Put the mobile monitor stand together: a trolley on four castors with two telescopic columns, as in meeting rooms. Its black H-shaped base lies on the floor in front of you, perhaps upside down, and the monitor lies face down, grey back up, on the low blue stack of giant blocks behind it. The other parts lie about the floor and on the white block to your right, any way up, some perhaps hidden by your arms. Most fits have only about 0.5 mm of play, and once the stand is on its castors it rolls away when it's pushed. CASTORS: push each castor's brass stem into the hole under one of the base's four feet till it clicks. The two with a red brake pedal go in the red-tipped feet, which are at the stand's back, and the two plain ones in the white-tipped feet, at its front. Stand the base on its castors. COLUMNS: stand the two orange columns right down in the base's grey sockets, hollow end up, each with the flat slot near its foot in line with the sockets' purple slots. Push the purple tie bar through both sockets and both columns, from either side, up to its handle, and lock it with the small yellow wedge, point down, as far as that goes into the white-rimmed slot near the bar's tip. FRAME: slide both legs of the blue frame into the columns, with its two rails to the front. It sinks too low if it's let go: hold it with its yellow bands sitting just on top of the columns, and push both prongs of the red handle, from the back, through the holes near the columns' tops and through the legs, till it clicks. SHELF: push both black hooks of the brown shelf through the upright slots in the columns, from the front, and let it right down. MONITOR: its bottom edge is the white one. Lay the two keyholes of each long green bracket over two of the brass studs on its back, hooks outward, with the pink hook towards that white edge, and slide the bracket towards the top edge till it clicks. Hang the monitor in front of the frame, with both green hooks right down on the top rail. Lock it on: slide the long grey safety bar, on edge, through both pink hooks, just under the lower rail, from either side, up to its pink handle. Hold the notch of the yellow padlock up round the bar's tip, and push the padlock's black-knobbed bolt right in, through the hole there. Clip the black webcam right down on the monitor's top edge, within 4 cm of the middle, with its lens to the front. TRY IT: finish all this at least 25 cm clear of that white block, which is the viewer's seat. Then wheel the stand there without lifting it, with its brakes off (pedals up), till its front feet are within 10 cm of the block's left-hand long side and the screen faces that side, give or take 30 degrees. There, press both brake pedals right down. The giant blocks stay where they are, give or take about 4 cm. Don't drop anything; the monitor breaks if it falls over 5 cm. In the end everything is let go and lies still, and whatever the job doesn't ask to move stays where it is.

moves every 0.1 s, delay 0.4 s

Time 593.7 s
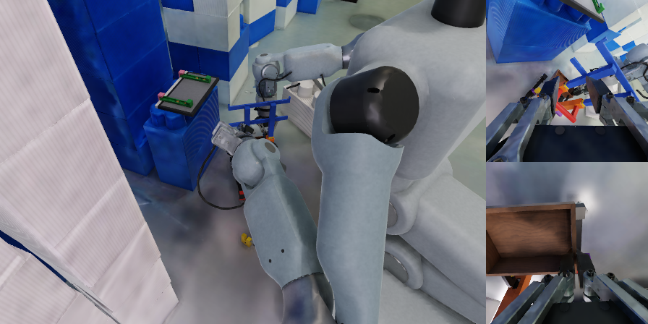C549 R523718459506596472598499519005e606623470 L493658416484553583560438551037e526622265

L511513510497510516500
L511513510497510516500
L511512510497510516500
L507508506499506509500
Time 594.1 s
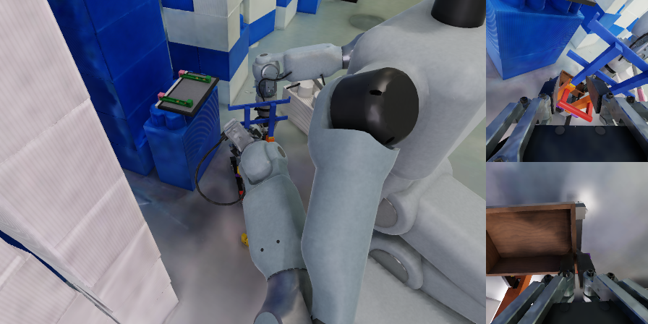C549 R523718459506596472598499519005e606623470 L497663420483552584579457543037e517621266

L507508505499506507500
L506508506498507510500
Re499496503 L506509506498506510500
Re499496503 L504506503499503506500
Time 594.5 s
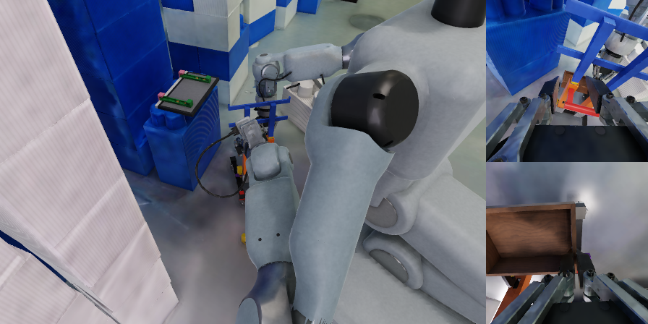C549 R523718459506596472598499519005e606623470 L501667424482551584591476534037e511622269

R501500503 L504505502499503505500
R501500504 L504505504499504506500
R501500503 L504506504498505507500
R501500503 L504507504498505507500
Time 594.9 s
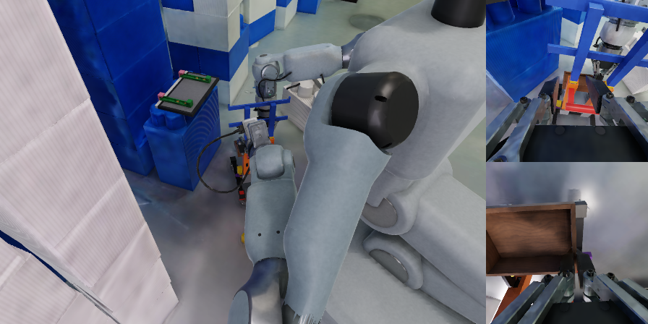C549 R523718458506596472598499519005e606623470 L503669426482550585595488528037e508622271

R501500503 L504505503499504506500
R501500503 L503504501499502503500
R501500503 L501503500
R502500502
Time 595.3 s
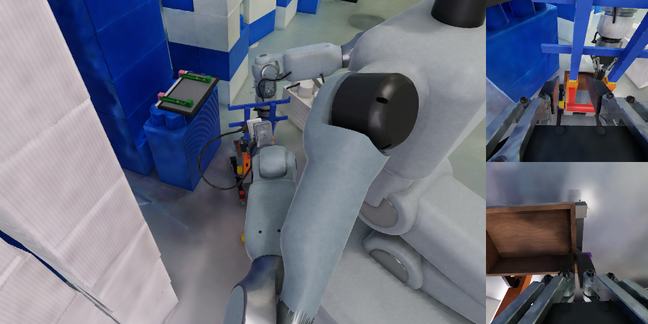C549 R523718459506596472598499519005e605622470 L504671427482550585597498522037e507623273

hold
hold
hold
hold
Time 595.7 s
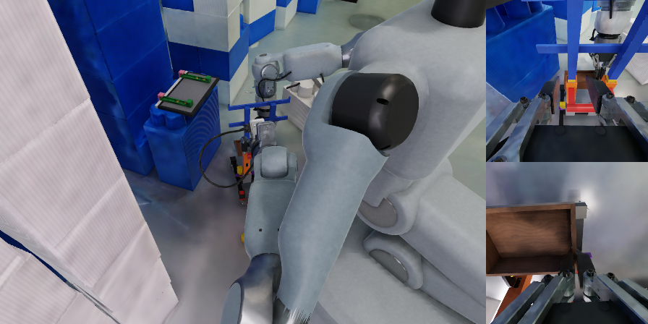C549 R523718459506596472598499519005e605622470 L504672428482550585598500521037e506623274

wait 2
L499504509
L498507516
L498506514
L498505511
L498506511
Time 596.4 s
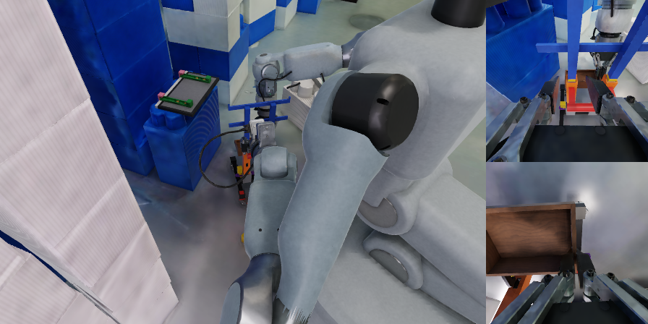C549 R523718459506596472598499519005e606622470 L504672429482550585598501520037e506625275

L499505510
L499504506e494503506
L500503505e493501506
L499503506
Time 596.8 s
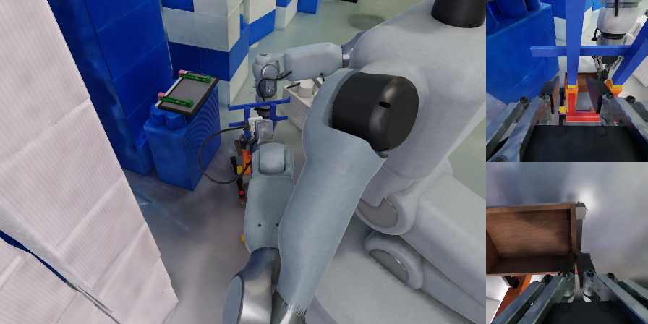C549 R523718459506596472598499519005e606622470 L503675434482550585598500520037e506629279

L499503507
L499504507
L499503505
L500502502500500500463
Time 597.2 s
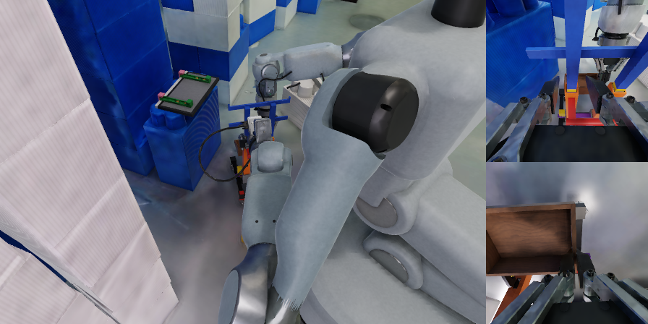C549 R523718459506596472598499519005e606622470 L503676436482550585598501520037e505631282

L500500500500500500462
L501500500500500499474
L501500500500500499485
L500500500500500500484
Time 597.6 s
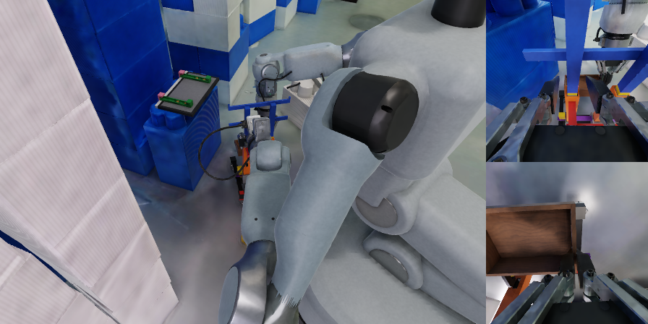C549 R523718459506596472598499519005e606622470 L502677438482550585598501520026e505632284

L500500500500500500484
hold
hold
hold
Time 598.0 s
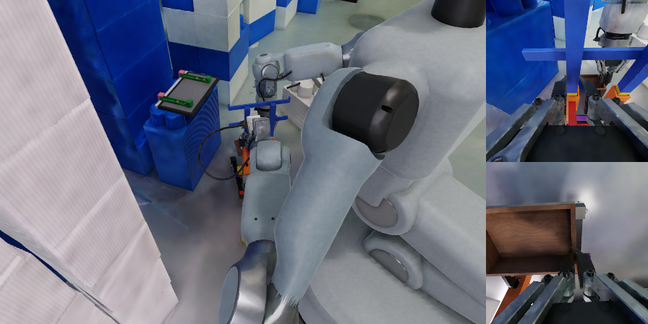C549 R523718459506596472598499519005e606622470 L503677438482550585598501520016e505632284

hold
R500501498498501500496
R500502496496501499496
R501502497497501499496
R499501496
R499500496
R499499496
R499499496
R500500497
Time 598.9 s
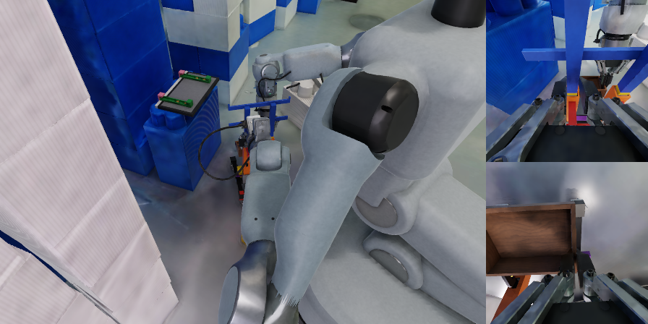C549 R524718458507595469598499518005e605623470 L503677438482550585598500520016e505632284

R501500497
R501500498
R501500495
R501500493
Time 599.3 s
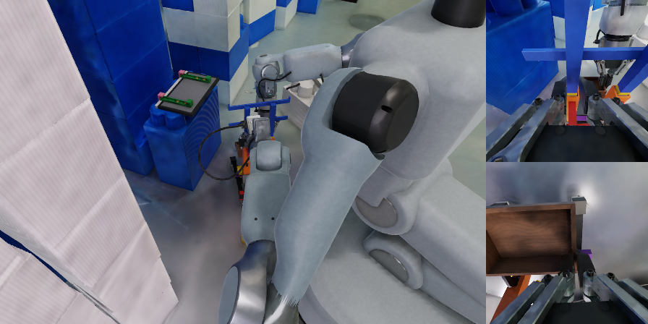C549 R524718457507595469598499518005e606623470 L503677438482550585598500520016e505632284

R501501495
R501501492
R501501490
R501501489
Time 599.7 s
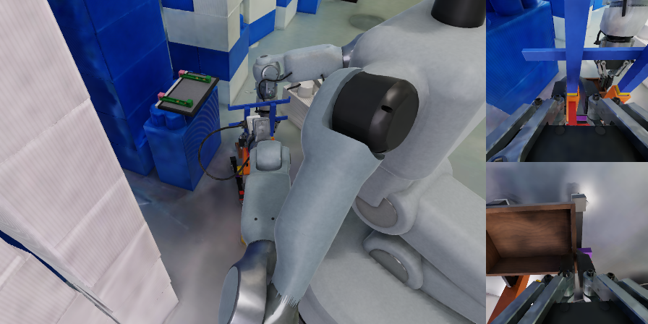C549 R524718456506595469598499517005e606623470 L503677438482550585598500520016e505632284

R501501487
R502501486
R500500500500500500496
R500500500
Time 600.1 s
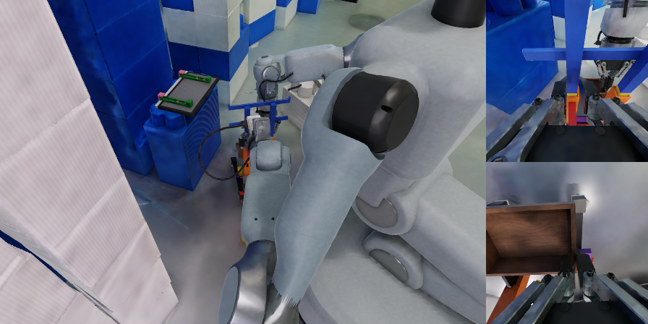C549 R524718455506595470599499517005e607623470 L503677438482550585598500520016e505632284

hold
hold
hold
R498499502
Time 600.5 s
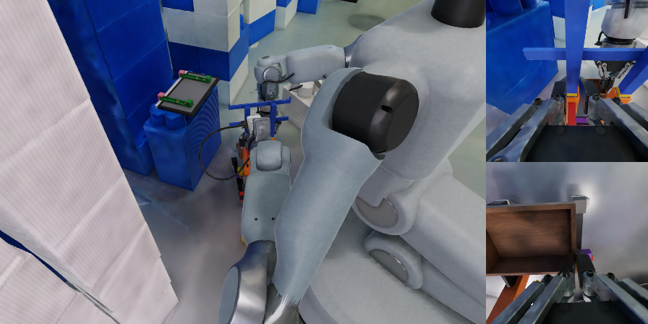C549 R525718455506595470599499517005e608623470 L503677438483550585598500520016e505632284

R498499505
R498500507
R498500507
R497498503
R496497500498501500496
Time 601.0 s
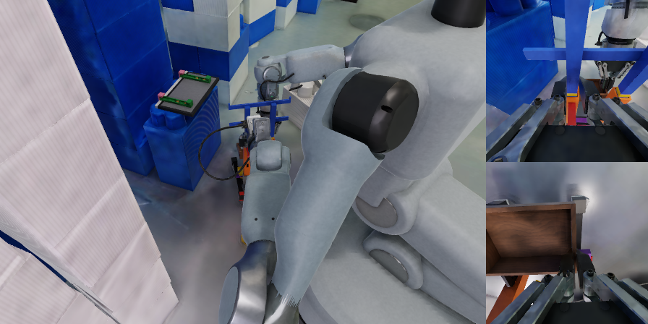C549 R525718456506595470599499517005e607623470 L503677438482550585598500520016e505632284

R497497499
R498499501
R498499501
hold
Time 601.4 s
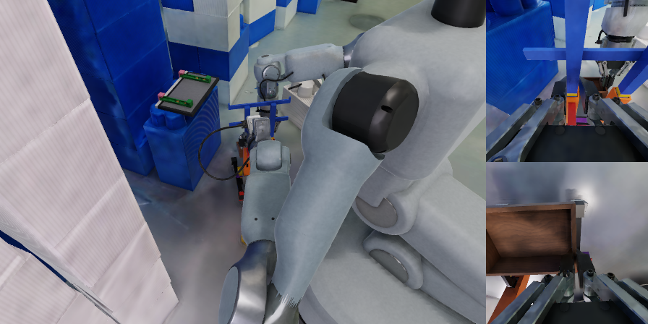C549 R524718456507595469599499517005e607623470 L503677438482550585598500520016e505632284

hold
hold
hold
hold
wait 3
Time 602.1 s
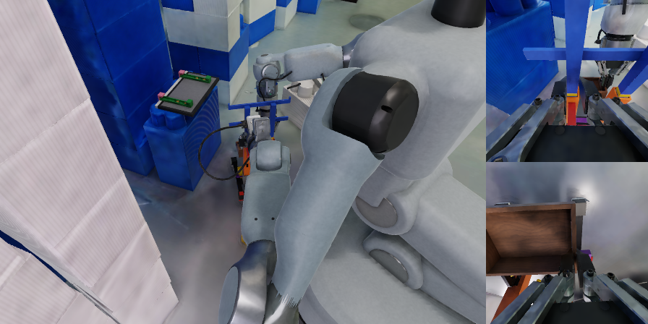C549 R524717457506595468599499516005e606623470 L503677438482550585598500520016e505632284

R500502500501500501496
R500503499
R502503498
R503503498
R503502498
R503502498
R503502498
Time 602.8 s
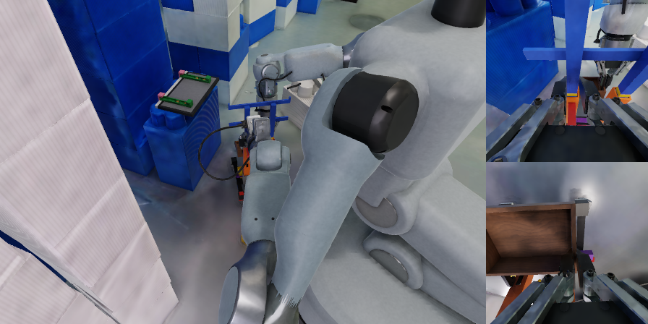C549 R523718456505595469599500516005e606623470 L503677438482550585598500520016e505632284

R503502498
R503502497
R504502496
R504502494
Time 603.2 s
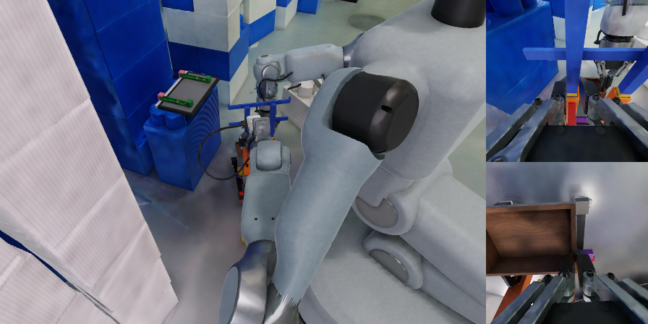C549 R523718456505595469599500516005e607623470 L503677438482550585598500520016e505632284

R504503491
R504503490
R504503487
R500500500500500500496
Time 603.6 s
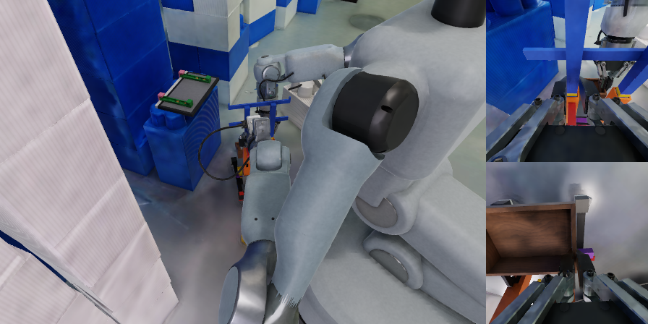C549 R524717455505595470599500515005e607623470 L503677438482550585598500520016e505632284

R500500500
hold
hold
hold
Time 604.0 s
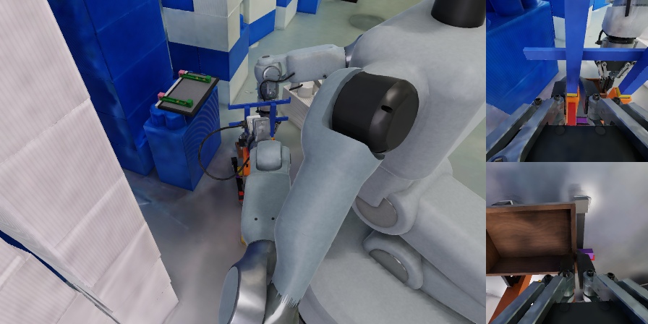C549 R524717455505595470599500515005e608623470 L503677438482550585598500520016e505632284

R502501497
R503502494
R503502493499500499496
R505503490
R506503488497499499496
